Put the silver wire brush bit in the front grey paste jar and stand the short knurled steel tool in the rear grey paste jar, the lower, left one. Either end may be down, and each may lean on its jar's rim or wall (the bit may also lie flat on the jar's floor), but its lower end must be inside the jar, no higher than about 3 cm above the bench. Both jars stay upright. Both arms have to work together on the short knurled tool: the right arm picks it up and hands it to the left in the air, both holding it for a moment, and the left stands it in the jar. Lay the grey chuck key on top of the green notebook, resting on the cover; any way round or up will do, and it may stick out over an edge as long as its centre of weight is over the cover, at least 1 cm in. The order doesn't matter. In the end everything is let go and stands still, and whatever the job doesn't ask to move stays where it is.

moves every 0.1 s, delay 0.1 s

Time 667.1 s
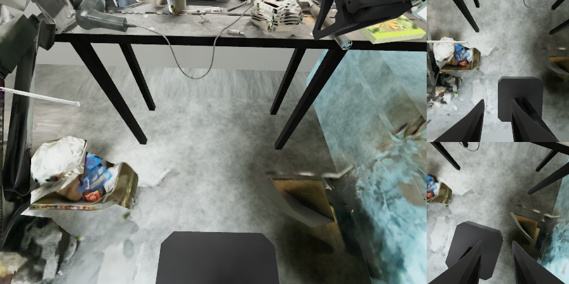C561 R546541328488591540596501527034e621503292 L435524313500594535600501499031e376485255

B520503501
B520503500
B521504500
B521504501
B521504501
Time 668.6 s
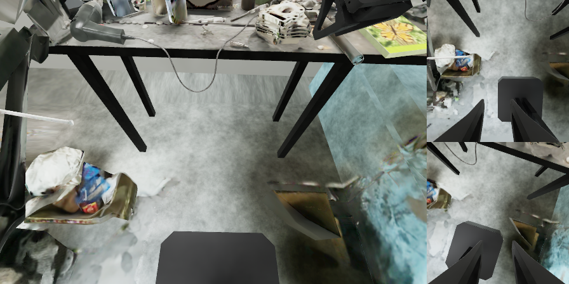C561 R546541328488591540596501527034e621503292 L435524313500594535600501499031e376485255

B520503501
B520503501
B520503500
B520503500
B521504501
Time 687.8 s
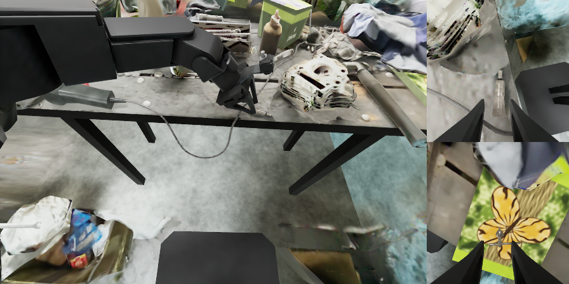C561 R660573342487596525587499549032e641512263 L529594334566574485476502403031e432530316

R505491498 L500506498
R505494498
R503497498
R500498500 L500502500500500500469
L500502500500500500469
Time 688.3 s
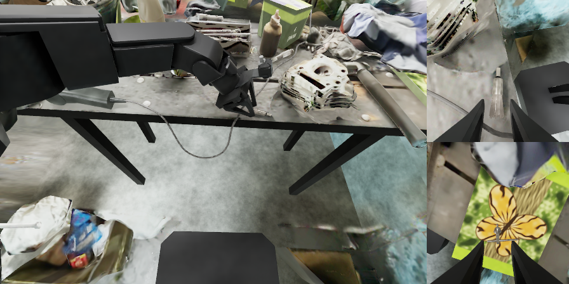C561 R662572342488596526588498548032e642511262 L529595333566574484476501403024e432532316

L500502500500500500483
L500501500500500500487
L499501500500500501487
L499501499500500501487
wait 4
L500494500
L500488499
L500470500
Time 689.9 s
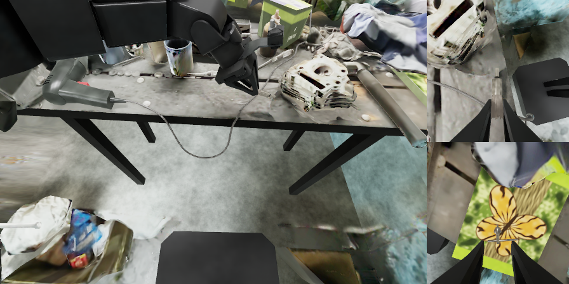C561 R662571342488596526588498548032e642511262 L526577335558580484474500403014e431519316

L449465549509498518490e495460496
L447466551508497517490
L446468553510496519490
L447471551511497521490
L453480544510498521490
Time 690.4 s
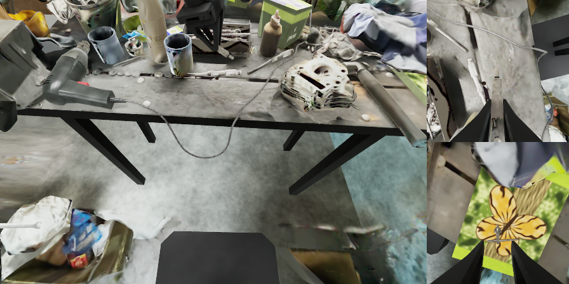C561 R662571342488596526588498548032e642511262 L501564356528596498472506404014e431501315

L459487540510499521490
L463492534509500519490
L467493530508499517490
L474492523506499513490
L481491519505499510490
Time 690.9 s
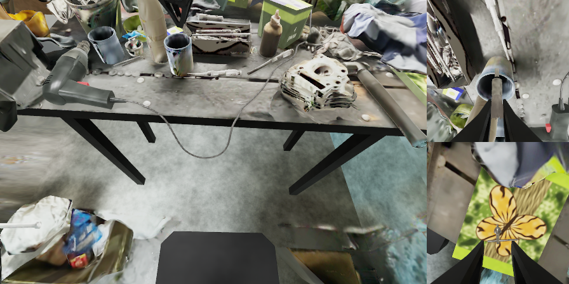C561 R662571342488596526588498548032e642511262 L482562373494599512469510405014e439495316

L487491514504500507490
L492491509503500504490
L497492505
L500492502
L501493501
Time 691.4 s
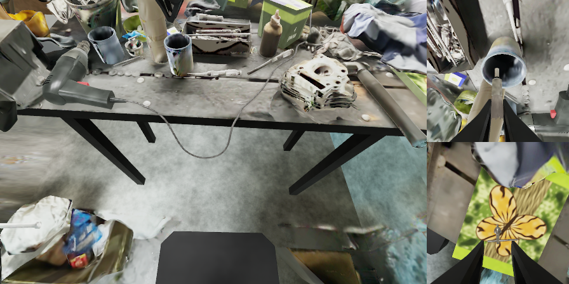C561 R662571342488596526588498548032e642511262 L477561377485597516469511406014e442494316

L501493501
L501493501
L501492501
L500493501
L501496501
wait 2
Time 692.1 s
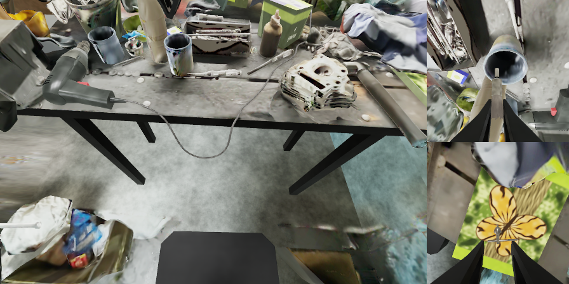C561 R662571342488596526588498548032e642511262 L477560378484597517468512406014e442493316

hold
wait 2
L499507500
L499513500
L501523498
L502532497
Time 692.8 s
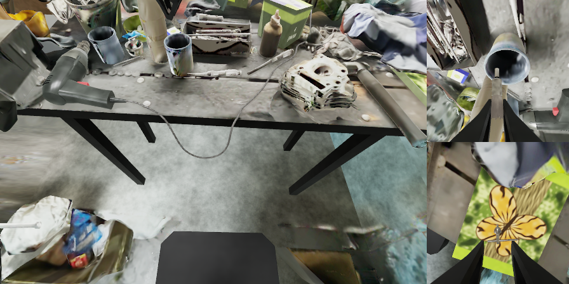C561 R662571342488596526588498548032e642511262 L476562379482597519468512406014e442495317

L502533497
L502530497
L502524497
L502520497
L502515497
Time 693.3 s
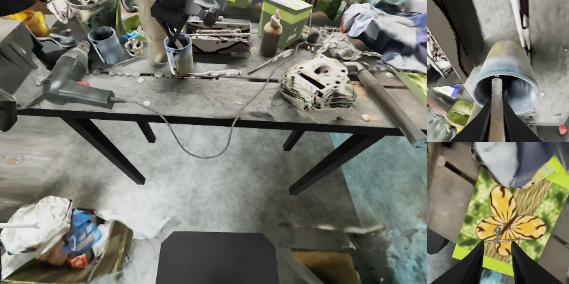C561 R662571342488596526588498548032e642511262 L476576379482597518469512406014e442503318

L502511497
L502508498
L502507498
L502505498
L502503498
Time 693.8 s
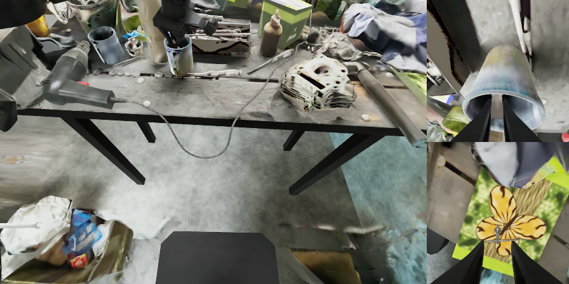C561 R662571342488596526588498548032e642511262 L476580379483597518469512406014e441506319

L502501499
L502500499
L501501499
hold
hold
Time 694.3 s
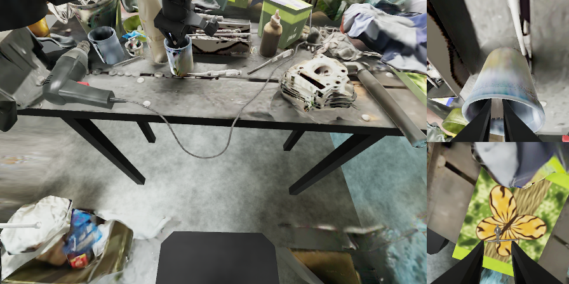C561 R662571342488596526588498548032e642511262 L476581379484597517469512406014e441507319

hold
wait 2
R494498501500499500500 L500499500500500500514
R488496502500498501500 L500499500500500500509
R471492504500493501500 L500492500500500500507
R459490506501490501500 L500485499
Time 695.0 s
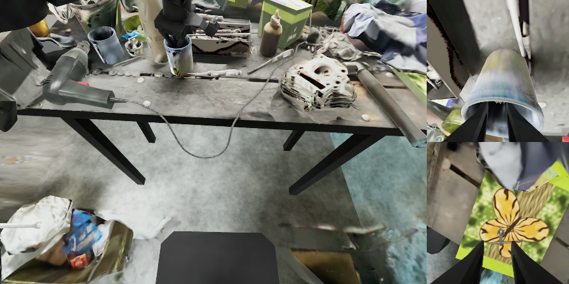C561 R658571342487596526587499550032e642511261 L477581378484597517468511406022e441506319

R442485508502486502500 L501470499
R434484509501484502500 L497455502
R430482510502482502500 L493450501501498498500
R429482512502483502500 L489455496500496495500
R426484513501483502500 L481464487498493487500
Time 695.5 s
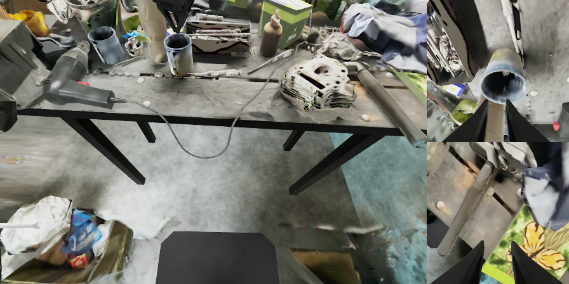C561 R634564345479595524575500566032e642509260 L480565376489598516469512406022e439498316

R421486515502481502500 L479468480495491480500
R422491514502481503500 L476466475494490476507
R424494513501482503500 L480462473495489473507
R426499514501483502500 L483458471495490472508
R425501514501483502500 L483459470494490471505
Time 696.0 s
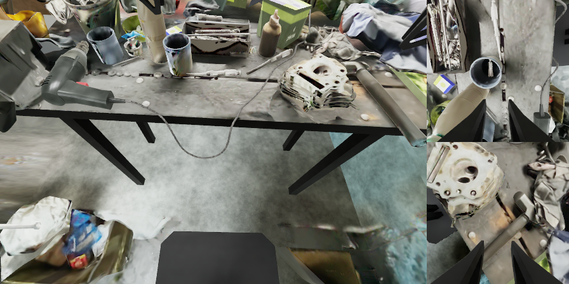C561 R601560351469593518555502584032e637509271 L473549365528596506490509401028e416492306

R426506514501484502500 L483460471494489472507
R427510513501484502500 L483461470494489472505
R429516512500484501500 L484464472496491475506
R430522512500485502500 L486466473496492477500
R433528513499486502500 L490472478496494481500
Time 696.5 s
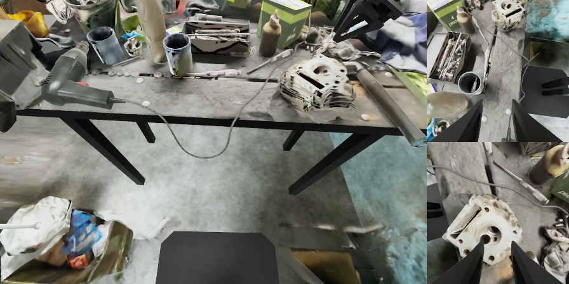C561 R567561358462592512530500595032e624511289 L467531352570572505511496401036e394493290

R436530513498487502500 L491479482498495485500e478510475
R435529515499488502500 L494485488498496490500e485509483
R435529515499488501500 L495490490498498492500
R442527512498489501500e447524530 L496496496499499496500
R447526512498491502500e448523525 L496498498
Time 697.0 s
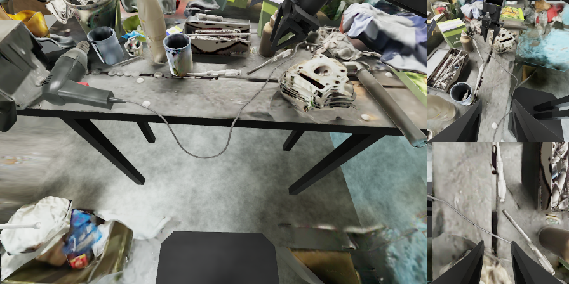C561 R536571365458591504506498600032e603517306 L465523346582557507516489402037e385496281

R458523510498494503500 L496499499
R468521508498496501500 L496499499
R478514505 L496499499
R484513502498499500500 L496499500
R491512500 L497499500
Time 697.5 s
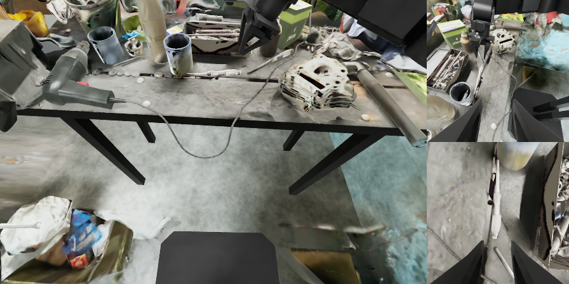C561 R520576369456590500495498600032e586522314 L464523346582556507516489402037e385497281

R494511499
R495509497
R495509497
R495509497
R495509497
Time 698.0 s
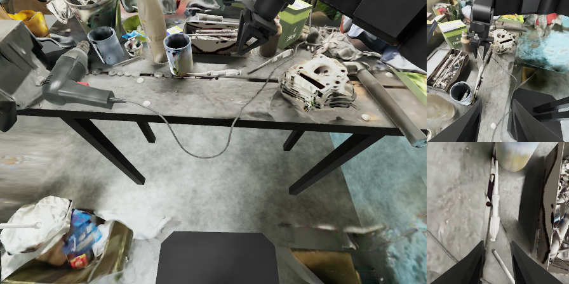C561 R519577370456590499495498600032e585522314 L464523346583556507516489402037e384497280

R496507497
R497503498
hold
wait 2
R498506499
R496512499
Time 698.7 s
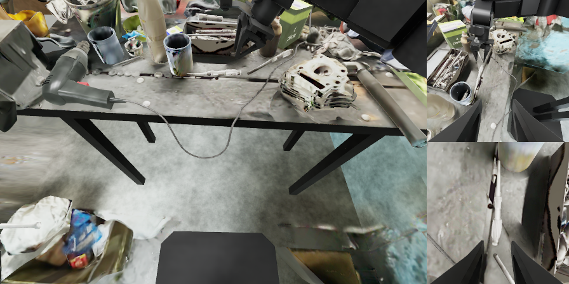C561 R518579369456590498495499600032e583524315 L464523346583556507516489402037e384497280

R493523497
R490530497
R492527497
R495520498
R499510501
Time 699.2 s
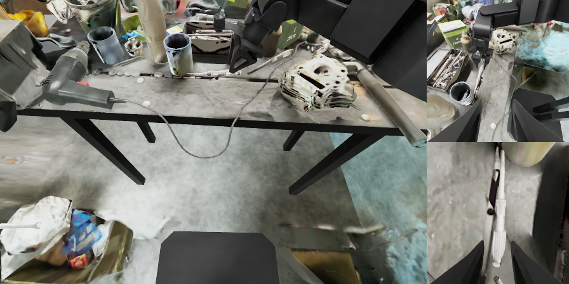C561 R515591368456590497494500600032e580529315 L464523346583556507516489402037e384497280

R500505501
R500504500
R500504500
R500505500
R500505500
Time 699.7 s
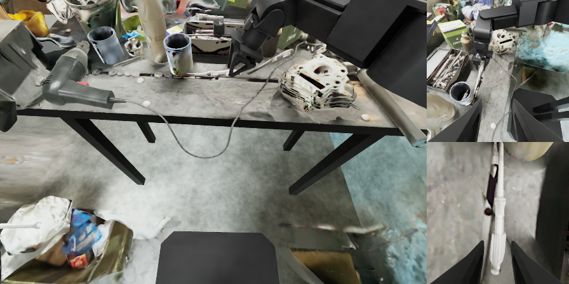C561 R515594369456590498495500600032e579531315 L464523346583556507516489402037e384497280

R500504499
R500504499
hold
hold
R499500500500500500467
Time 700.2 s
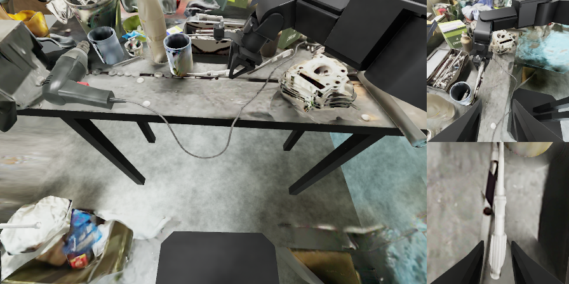C561 R515596369456590498495500600032e579532315 L464523346583556507516489402037e384497280

R499500500500500500467
R500500500500500500481
R500500499500500500484
R500500499500500500484
R500500499500500500484
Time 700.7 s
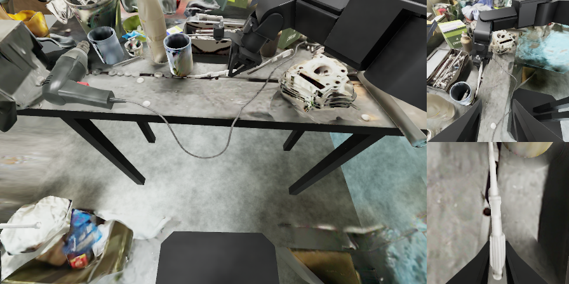C561 R514596369456590498495500600017e580532315 L464523346583556507516489402037e384497280

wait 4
R503493498
R506486496
R510466492
R519448493
R520435492503499502490
R514427493505498505490
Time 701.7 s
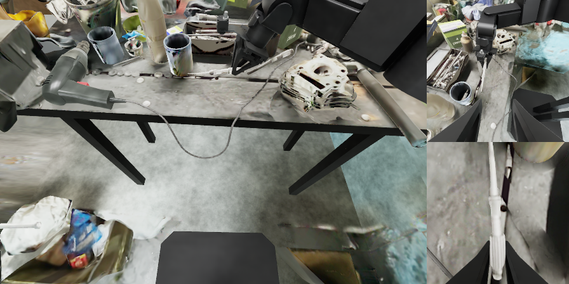C561 R517587363455589494496504600017e587531313 L464523346583556507516489402037e384497280

R495439488505499514490
R480453485503500522490
R468464479501499529490
R462473477500500532490e511541488
R464478478500500530490e506546487
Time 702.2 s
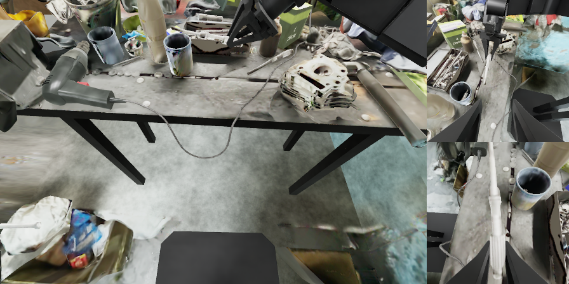C561 R509564357427568498497500600017e598530308 L464523346583556507516489402037e384497280

R464475479500500531490
R468473483502500527490
R469473482502499524490
R472479484501499519490
R478482487501499515490
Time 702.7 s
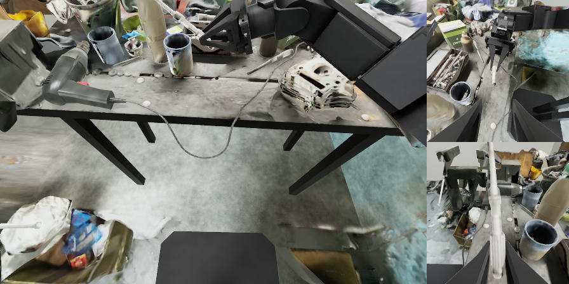C561 R494556350404528501501500600017e598549302 L464523346583556507516489402037e384497280

R486484492501499510490
R490486494501499507490
R494488497502499504490
R496490498
R497491499
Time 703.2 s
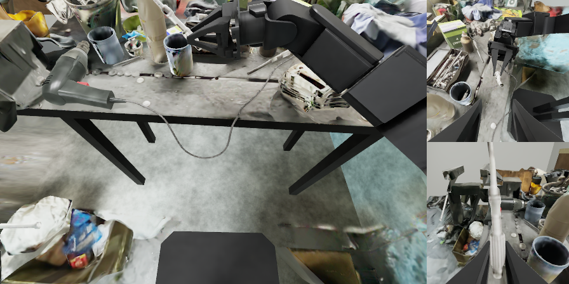C561 R490554347401516502502501600017e596556301 L464523346583556507516489402037e384497280

R497490499
R497491499
R497491499
R497492499
R499494499
R500495500
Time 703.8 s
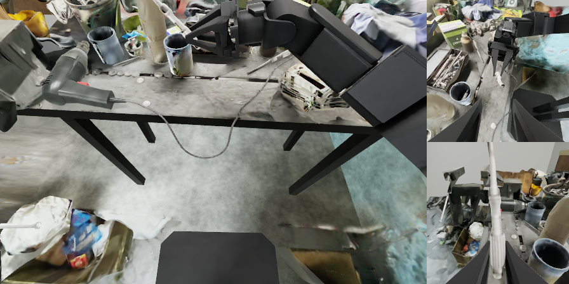C561 R489553347401515501501500600017e595556301 L464523346583556507516489402037e384497280

R500496500
R500496501
R500496501
R500496501
R500497501
hold
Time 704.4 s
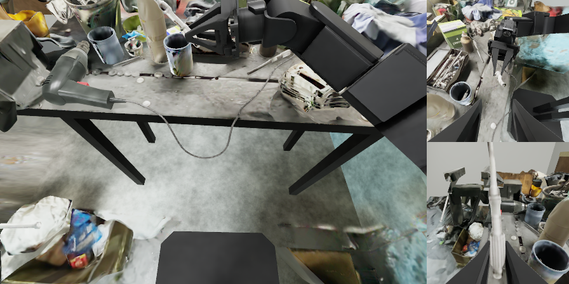C561 R489552347401515501501499600017e595555301 L464523346583556507516489402037e384497280

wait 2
L505503499
L509507498
L518516496
L527520494
L531519494
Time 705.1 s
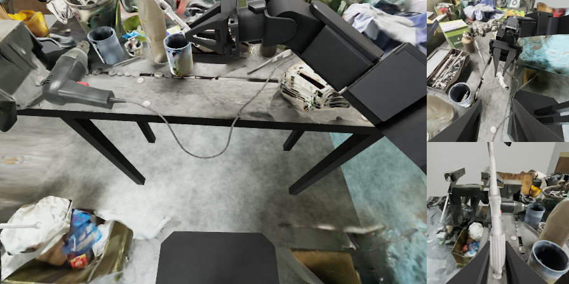C561 R489552347401515501501499600017e595555301 L467526346583555510519489403037e385498281

L532516495500503501500
L530511497500504501500
L527509496500504501500
L519506499
L516504497500503500500
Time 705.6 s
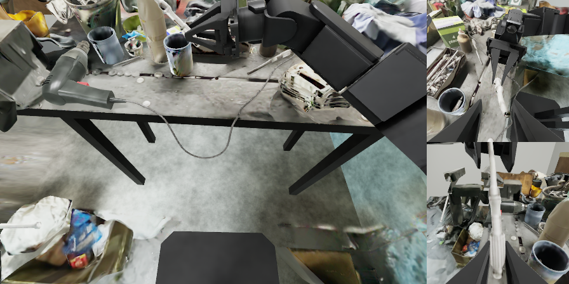C561 R489552347401515501501499600017e595555301 L475533346583555510520488403037e387500284

L512501498501503500500
L511501498501503501500
L510499498501503501500
L510499497501503501500
L510499498501503500463
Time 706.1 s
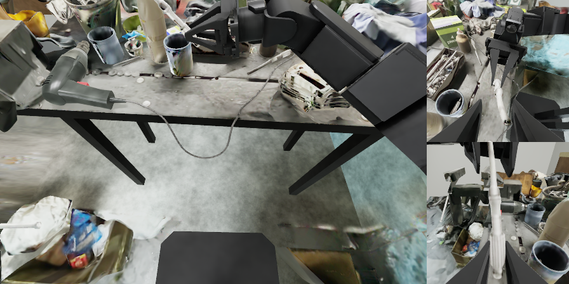C561 R489552347401515501501499600017e595555301 L476534346583555509519488403037e387501285

L510499498501503500463
L508499498500502500477
L504500498500501500493
L504500498500501500493
L504500498500501500493
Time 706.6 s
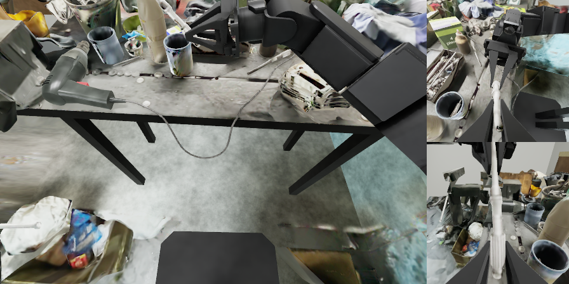C561 R489552347401515501501499600017e595555301 L478534346583556509518489402008e388501286

L504500498
L504499498
L504500498
L504500498
L503499497
L503499497
L503500498
L503500498
L503499497
L503499497
L503500498
L503499498
L503499497
R499499499500500500524 L503499498
R499499499500500500524 L503500497
R500500499500500500521 L503499498
R501502502 L494498503
R501502503 L492498505
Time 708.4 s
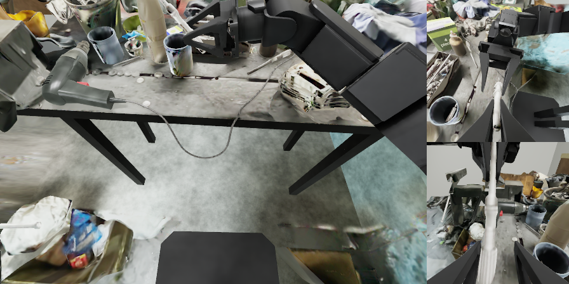C561 R488552346401515500500498600040e595555301 L481534344583556506515488402007e389501287

R501502502 L492498505
R501502502 L493498504
R508501501 L494498503
R514500501 L495499502
R529497501 L489498505499496501494
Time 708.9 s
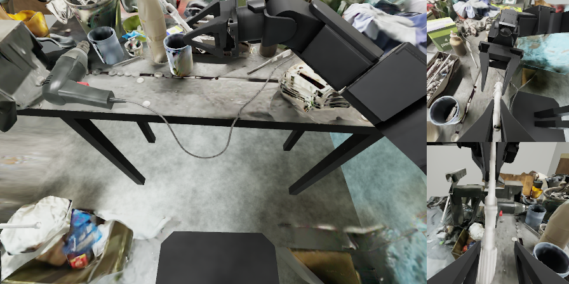C561 R489551346401514500500499600040e596555301 L480534344583556507515488402007e389501287

R544496503 L484498507499493502494
R547496504 L469494515499484503494
R540495503 L456490520499478505494
R526495500 L444489523498473507494
R519497500 L442491525498471507494
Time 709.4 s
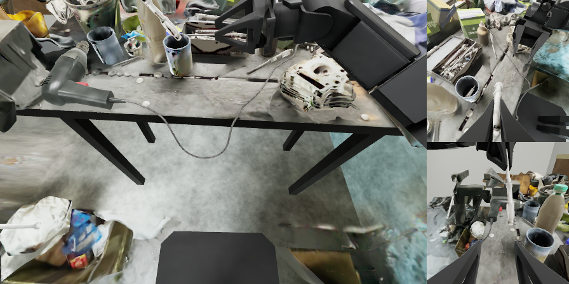C561 R504550346401514500500500600040e605552297 L466533353575561527542488410007e384500280

R511498499 L442497528498471507494e488501480
R507499499 L442504530498470508494e492504488
R505498500 L448509532499471506494
R505499499 L452514531498474506494
R505499500 L457517529497476506494
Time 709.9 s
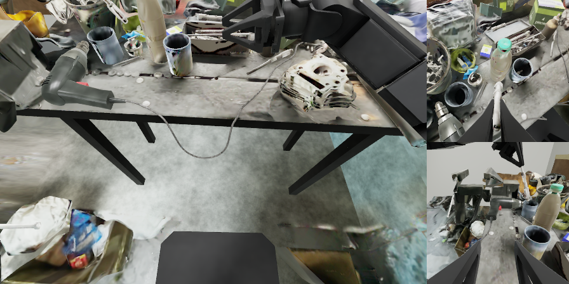C561 R507549346401514501501499600040e607551296 L438534368543570557583494444007e379499273

R505499500 L462520528497479506494
R504499500 L477518522498485505494
R503499500 L487513520498489504494
L495508514499494503494
L497505511499496503494e505504511
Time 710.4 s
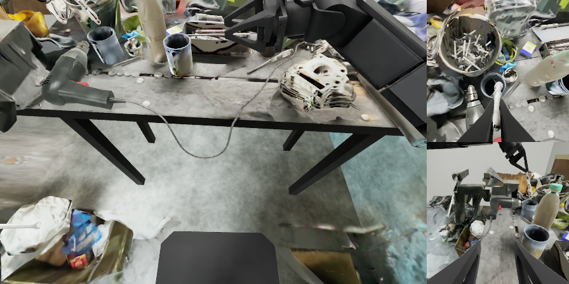C561 R508549346401514501501499600040e608551295 L420541379519574565596499473007e381500276

L501504506e503504507
L507501505
L509496505
L509495505
L509495505
